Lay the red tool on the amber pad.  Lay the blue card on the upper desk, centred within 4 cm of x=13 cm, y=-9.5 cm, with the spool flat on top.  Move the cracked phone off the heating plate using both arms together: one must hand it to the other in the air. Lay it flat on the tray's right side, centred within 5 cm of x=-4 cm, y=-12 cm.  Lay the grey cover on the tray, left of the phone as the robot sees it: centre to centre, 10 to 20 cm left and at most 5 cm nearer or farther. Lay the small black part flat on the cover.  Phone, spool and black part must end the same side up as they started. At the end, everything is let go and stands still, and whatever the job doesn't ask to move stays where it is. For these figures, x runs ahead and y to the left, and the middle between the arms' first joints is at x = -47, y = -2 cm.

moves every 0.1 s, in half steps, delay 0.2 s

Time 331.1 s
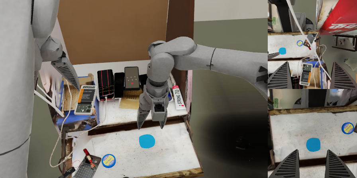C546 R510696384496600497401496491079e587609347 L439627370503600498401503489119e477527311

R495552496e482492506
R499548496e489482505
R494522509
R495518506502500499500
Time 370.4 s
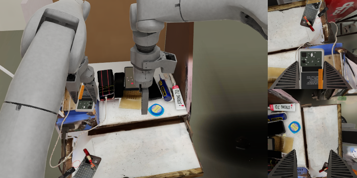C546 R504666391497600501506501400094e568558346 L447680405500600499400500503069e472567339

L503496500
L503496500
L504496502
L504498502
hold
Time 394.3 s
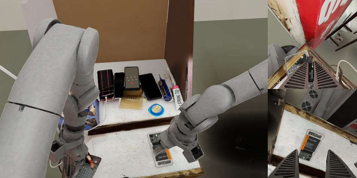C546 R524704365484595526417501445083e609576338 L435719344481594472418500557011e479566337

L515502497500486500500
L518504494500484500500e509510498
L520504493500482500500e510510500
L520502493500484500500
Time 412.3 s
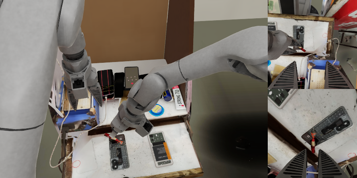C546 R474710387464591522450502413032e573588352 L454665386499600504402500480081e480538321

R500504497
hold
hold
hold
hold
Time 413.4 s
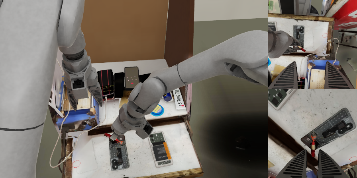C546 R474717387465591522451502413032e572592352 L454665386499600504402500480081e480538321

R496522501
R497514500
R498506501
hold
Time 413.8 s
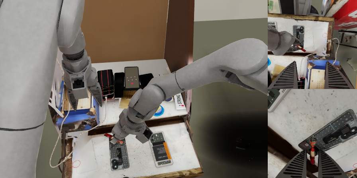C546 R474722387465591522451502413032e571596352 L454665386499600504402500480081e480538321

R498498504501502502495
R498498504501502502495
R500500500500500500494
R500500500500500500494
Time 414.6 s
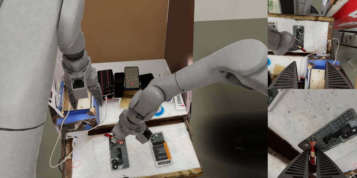C546 R473722387464591522450502413017e571596352 L454665386499600504402500480081e480538321

R500500500500500500494
R500500500500500500495
R500500500500500500495
R502494499500500500507
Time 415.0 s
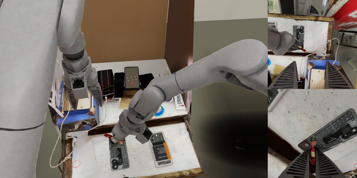C546 R473722387464591522450502413015e571596352 L454665386499600504402500480081e480538321

R504488499
R515468494
R526452491
R537440486
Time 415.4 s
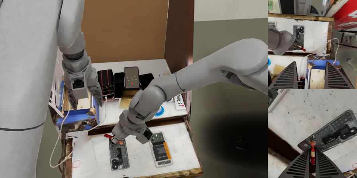C546 R475720385464591522451501413015e573594352 L454665386499600504402500480081e480538321

R543434484e560458493
R535444487e551470492
R527462493
R514478499
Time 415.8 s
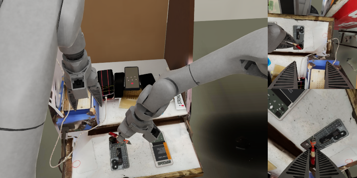C546 R482710381464591522450501413015e580588351 L454665386499600504402500480081e480538321

R505488504
R501494502
R501496502
R501496502
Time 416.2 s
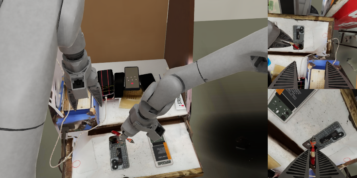C546 R483708381464591522450502413015e584586350 L454665386499600504402500480081e480538321

R500496503
R498496501
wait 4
R508496514500502500500
R513492528500504500500
R521488549500508500500
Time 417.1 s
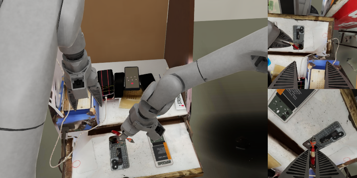C546 R484707382465591522450502413015e584585350 L454665386499600504402500480081e480538321

R527488564500510500500
R523492555500510500500
R518498559500510500500
R516502565498510501500
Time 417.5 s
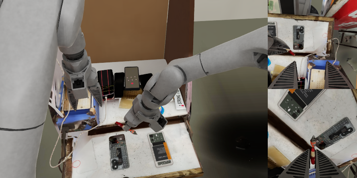C546 R487705391465591524446502416015e585585350 L454665386499600504402500480081e480538321

R511506556498508501500
R510510555499508498500
R511512562499510498500e479532505
R506510552499510498500e482532503
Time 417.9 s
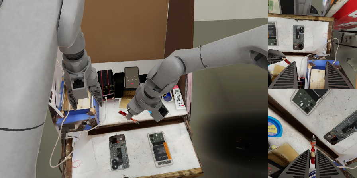C546 R490704404467590526440501420015e583586351 L454665386499600504402500480081e480538321

R511516552499510498500
R508514558500508500500
R505510554500508500500
R506512545499506498500
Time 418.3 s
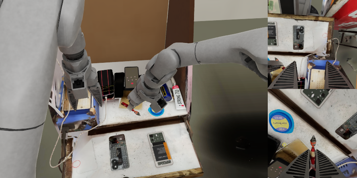C546 R491704418469591529434501425015e578591351 L454665386499600504402500480081e480538321

R503512538497506500500
R505512534500506500500
R505512526
R502512516
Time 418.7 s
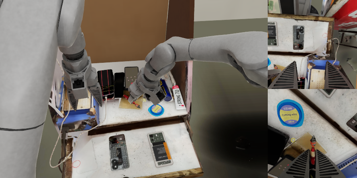C546 R492705427471591530430501428015e573594352 L454665386499600504402500480081e480538321

R504514512499502498500
R506518508
R505518506
R504518505
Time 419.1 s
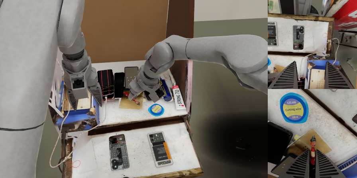C546 R492706431471590531429501430015e570596352 L454665386499600504402500480081e480538321

R505518504499500498500
R506516501
R504516499
R503518498
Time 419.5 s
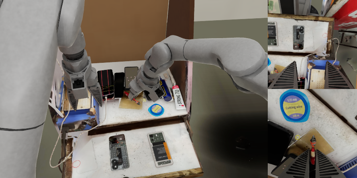C546 R492707433471591531428501430015e568598352 L454665386499600504402500480081e480538321

R505518496
R505512496
R503508498
R503508498
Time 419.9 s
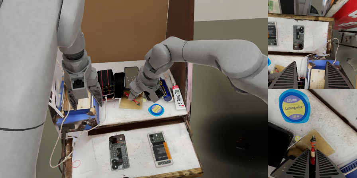C546 R492709433471591531428501430015e567599351 L454665386499600504402500480081e480538321

R503508498
R503508498
R502506499
hold
hold
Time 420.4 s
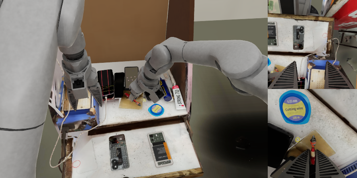C546 R493709432472591530428501430015e567599351 L454665386499600504402500480081e480538321

hold
hold
R500500500500502500516
R500500500500502500516
R499500498500500500510
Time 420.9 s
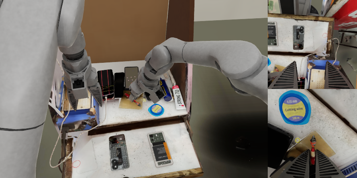C546 R493710432472591531428501430017e567600351 L454665386499600504402500480081e480538321

R496500498
R496498498
hold
hold
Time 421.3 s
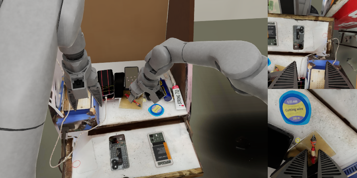C546 R493710432472591531428501430029e567599351 L454665386499600504402500480081e480538321

R502492499
R505486496
R512468493
R517454490
R527436483
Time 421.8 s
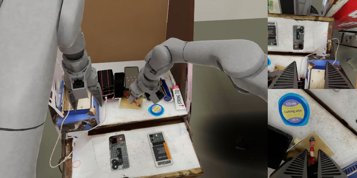C546 R494708430472591530429501430029e570597352 L454665386499600504402500480081e480538321

R535426474
R541422468
R542424466
R534440475
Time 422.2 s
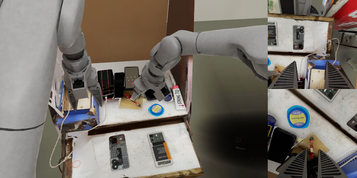C546 R499696424472591530428501430029e580588351 L454665386499600504402500480081e480538321

R524456485e539480489
R512476493e521494495
R510494497
R510502500
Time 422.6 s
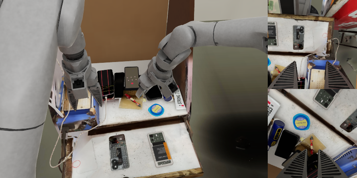C546 R502687421471591531428501430029e587582349 L454665386499600504402500480081e480538321

R508502501
R508500501
R508500501
R507500502
hold
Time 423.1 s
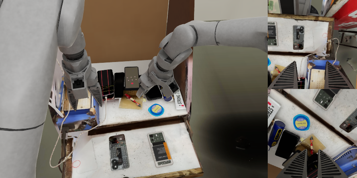C546 R503687420471591530428501430029e588581349 L454665386499600504402500480081e480538321

hold
hold
hold
hold
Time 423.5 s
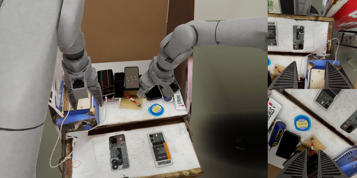C546 R504687420472591531428501430029e588581349 L454665386499600504402500480081e480538321

hold
hold
hold
hold
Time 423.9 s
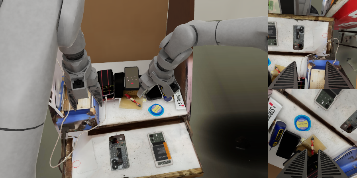C546 R504687420472591531428501430029e588581349 L454665386499600504402500480081e480538321

hold
hold
hold
hold
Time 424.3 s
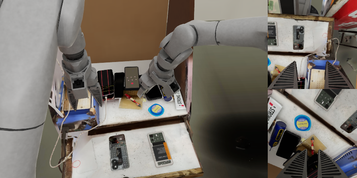C546 R504687420472591531428501430029e588581349 L454665386499600504402500480081e480538321

hold
hold
hold
hold
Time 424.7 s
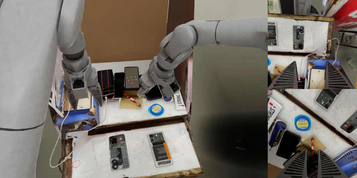C546 R504687420472591531428501430029e588581349 L454665386499600504402500480081e480538321

done
